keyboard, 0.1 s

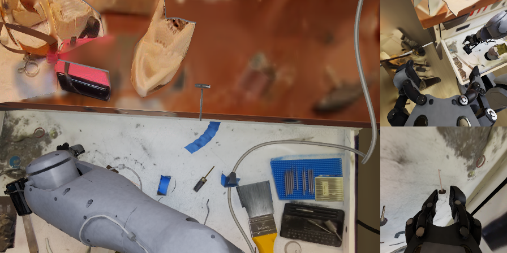R -336 982 135, -22 94 28, -34 -34 88, 27. L -623 641 4, 37 60 71, 89 0 -46, 121. Camera 998, -9 97 21, 100 9 0

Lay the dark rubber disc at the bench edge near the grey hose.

R> f1 x11
